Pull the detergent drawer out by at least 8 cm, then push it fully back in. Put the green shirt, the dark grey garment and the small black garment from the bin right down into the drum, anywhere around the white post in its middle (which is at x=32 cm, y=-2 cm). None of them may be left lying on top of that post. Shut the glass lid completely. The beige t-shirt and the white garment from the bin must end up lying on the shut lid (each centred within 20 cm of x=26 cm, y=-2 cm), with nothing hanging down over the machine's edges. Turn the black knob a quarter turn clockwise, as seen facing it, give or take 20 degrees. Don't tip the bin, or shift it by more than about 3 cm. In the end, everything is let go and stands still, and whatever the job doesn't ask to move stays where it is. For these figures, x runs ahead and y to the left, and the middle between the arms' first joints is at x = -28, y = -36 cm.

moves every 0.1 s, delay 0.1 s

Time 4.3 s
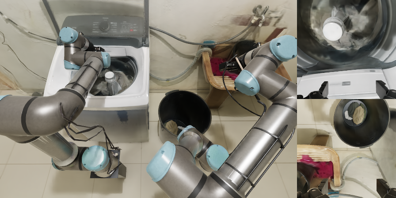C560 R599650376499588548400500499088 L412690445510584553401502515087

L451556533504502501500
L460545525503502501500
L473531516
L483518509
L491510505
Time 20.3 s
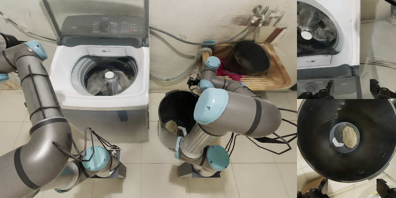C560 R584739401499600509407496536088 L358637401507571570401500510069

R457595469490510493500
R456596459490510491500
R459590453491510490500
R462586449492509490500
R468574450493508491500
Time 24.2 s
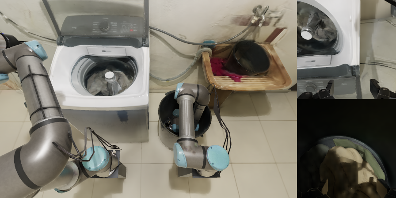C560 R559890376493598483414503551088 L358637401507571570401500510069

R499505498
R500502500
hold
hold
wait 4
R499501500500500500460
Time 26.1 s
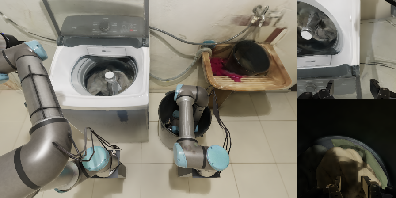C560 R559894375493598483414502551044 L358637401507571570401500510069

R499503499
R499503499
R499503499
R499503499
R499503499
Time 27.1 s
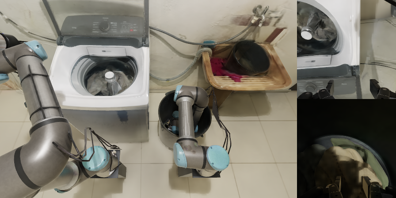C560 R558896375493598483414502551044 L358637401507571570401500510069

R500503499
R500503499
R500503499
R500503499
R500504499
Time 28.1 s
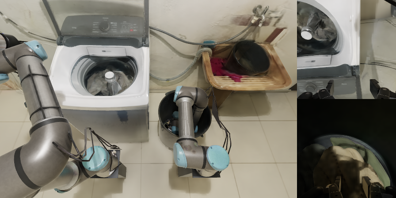C560 R558898375493598483414502551044 L358637401507571570401500510069

R500503499
R500503499
R500503499
R500500500
hold
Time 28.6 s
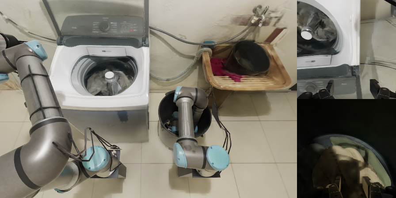C560 R558899375493598483414502551044 L358637401507571570401500510069

hold
R500498500
R500497500
R500496500
R500496501
R500496501
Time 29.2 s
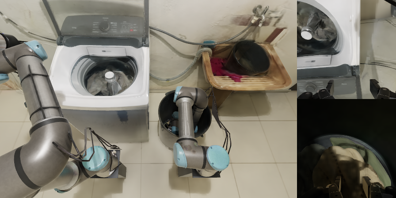C560 R558898375492598483414502551044 L358637401507571570401500510069

R500497501
R500498501500500500460
R500499501500500500460
R500499501500500500460
hold
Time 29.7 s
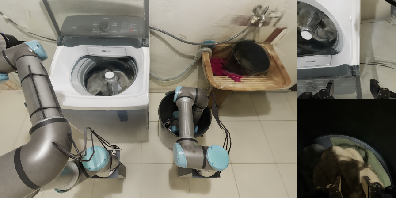C560 R558898375492598483414502551036 L358637401507571570401500510069

R500499501500500500472
R500499500500500500486
R500500500500500500491
R500500500500500500491
R500500500500500500491
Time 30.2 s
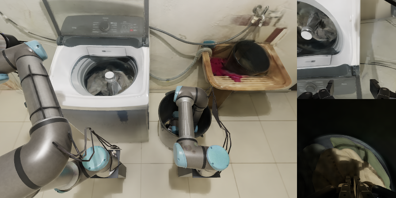C560 R558898375492598483414502551009 L358637401507571570401500510069

hold
hold
hold
hold
hold
hold
R500501500
hold
R500500500
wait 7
R502493499500498500491
R504485499500496499491
R510483499499491499491
R515482500499487498491
R518484500499484498491
R521488500499481497491
R523492500499480497491
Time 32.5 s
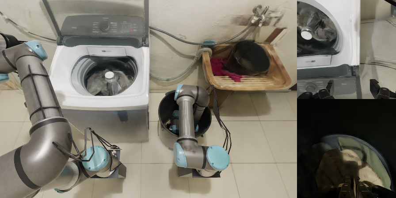C560 R561893375495598481410504542009 L358637401507571570401500510069

R521495501499481497491
R522497502498481497491
R523498503498480497491
R521498503498482497491
R522499505498480497491
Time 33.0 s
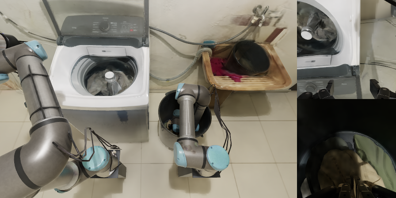C560 R568892375502598480403507523009 L358637401507571570401500510069

R522499506498480497491
R520499507498481498491
R521499508498481498491
R521499509498480498491
R520499509498482498491
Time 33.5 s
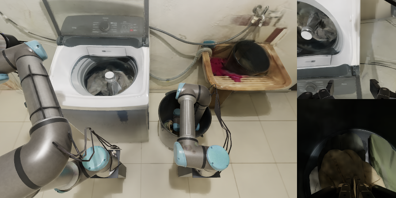C560 R574892376509597479401510503009 L358637401507571570401500510069

R520499510498481497491
R520499511497480497491
R518500511497481497491
R518502511497481498491
R518504510497482498491
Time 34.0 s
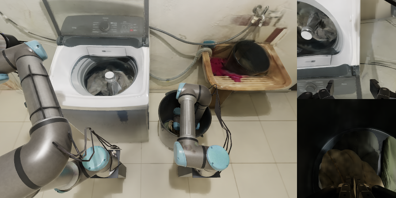C560 R580892379516596479402512483009 L358637401507571570401500510069

R517505509497483498491
R515505507497486498491
R513506506497487498491
R512506506498488499491
R511506506498489499491
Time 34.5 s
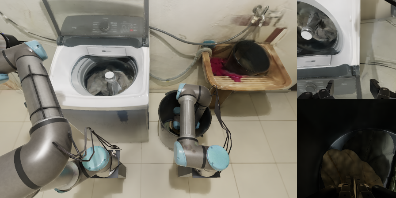C560 R584893382522595479407514466009 L358637401507571570401500510069

R511506506498489499491
R510506506498490499491
R509505505498491499491
R508506504498493499491
R507506503498494499491
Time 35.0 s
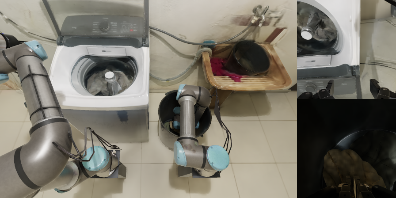C560 R587894384525595480411514456009 L358637401507571570401500510069

R506506503499495499491
R505505503499495499491
R504505503499495499491
R504505503499496500491
R504504502499496500491
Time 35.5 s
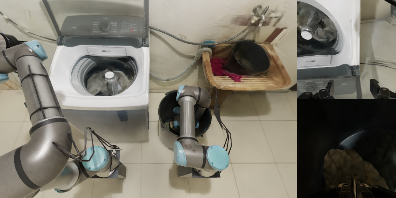C560 R589896385527594480414514451009 L358637401507571570401500510069

R503504502499496500491
R503504501499497500491
R503504501499497499491
R503503501
R503503501499497499491
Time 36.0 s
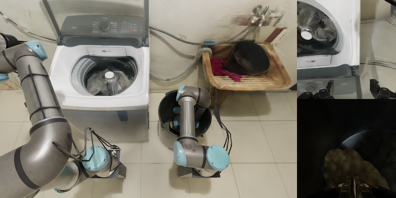C560 R590897386527594480416514448009 L358637401507571570401500510069

R503503501
R502503502499497500491
R502503502499497500491
R502504502499497500491
R503504501
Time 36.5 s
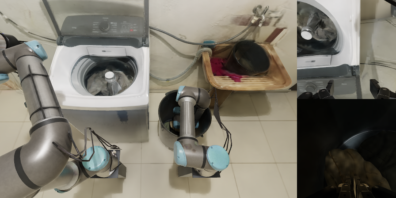C560 R590898387528594481417514445009 L358637401507571570401500510069

R502503501
R502502500
R501502499
hold
hold
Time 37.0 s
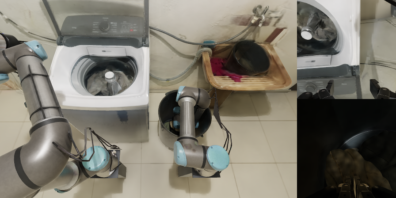C560 R591898387529594481418514444009 L358637401507571570401500510069

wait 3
R501501499500499500535
R501501499500499500535
R501501499500499500535
R500500499500500500535
R500501499500500500522
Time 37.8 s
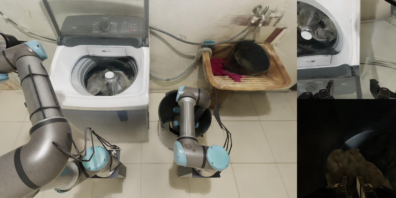C560 R591898387529594481419514443029 L358637401507571570401500510069

R500501499500500500508
R500501499
R500500499
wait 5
R500498500
R500496500
R497485502
R493474504501501500500
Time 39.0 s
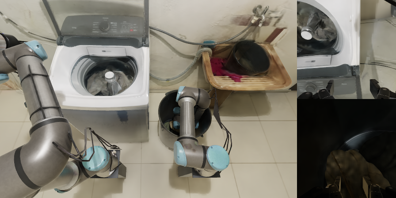C560 R591898386529594481419513443044 L358637401507571570401500510069

R485467504503508501500
R477465503505515503500
R471465502506521504500
R466466501507524505500
R464466500508526505500
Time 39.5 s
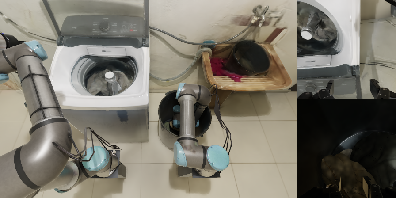C560 R586890387525595481413513452044 L358637401507571570401500510069

R463467499508527505500
R462467499509528505500
R462467499509528505500
R462467499509528505500
R462467499509528505500
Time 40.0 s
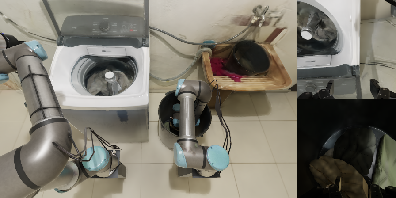C560 R575880385515597483403511480044 L358637401507571570401500510069

R462467499509528506500
R462467499509528506500
R471475500507521504500
R480482501504514503500
R488489502502508502500
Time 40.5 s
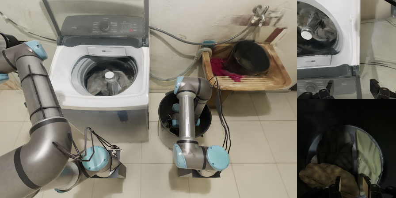C560 R564871384505599488401506508044 L358637401507571570401500510069

R494494502501504501500
R497497503
R499498502
R499499502
hold
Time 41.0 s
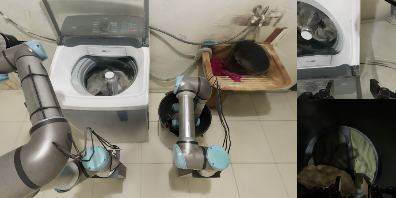C560 R562869384503599489401505514044 L358637401507571570401500510069

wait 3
R498510502501503501500
R490535505501512503500
R480567505502523505500
R471594502502532508500
R467605497501536509500
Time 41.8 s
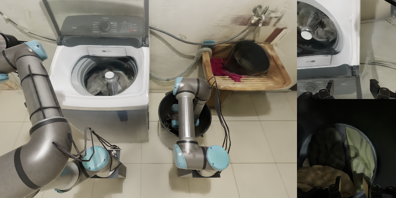C560 R560876386500600491403502522044 L358637401507571570401500510069

R470593493500532508500
R478567492500523506500
R486542493500514504500
R492523495500507502500
R496511496500504501500
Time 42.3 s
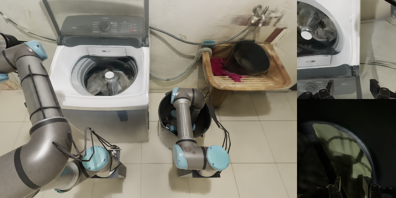C560 R552900385491599493413495549044 L358637401507571570401500510069

R498506497
R499503497
R500502498
hold
hold
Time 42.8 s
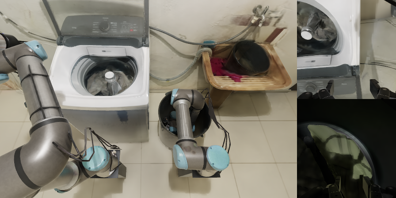C560 R552902385490599493414495551044 L358637401507571570401500510069

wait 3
R500500500
R500501500
R500502500
R500503500
R500504499
R500505499
R500504499
R500504499
R500504499
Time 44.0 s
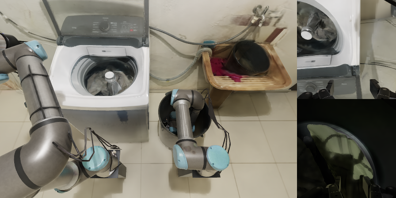C560 R552903385490599493414495551044 L358637401507571570401500510069

R500503499
R500504499
R500504499
R500504499
R500504499
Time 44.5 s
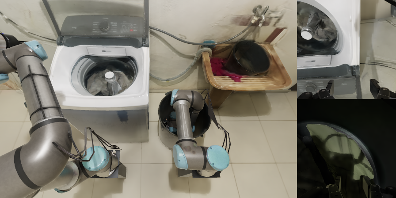C560 R552904384490599493414495551044 L358637401507571570401500510069

R500504500
R500503500
R500504500
R500504499
R500503499
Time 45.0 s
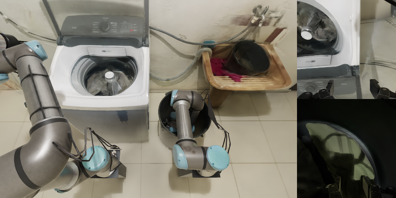C560 R552905385490599493414495551044 L358637401507571570401500510069

R500504499
R500504499
R500504499
R500504500
R500500500
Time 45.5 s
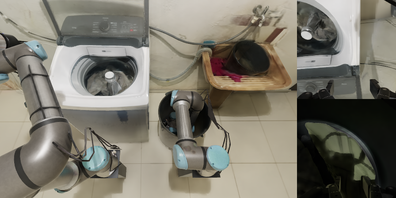C560 R552906384490599493414495551044 L358637401507571570401500510069

hold
hold
R500498499
R501497500
R501497500
R501497501
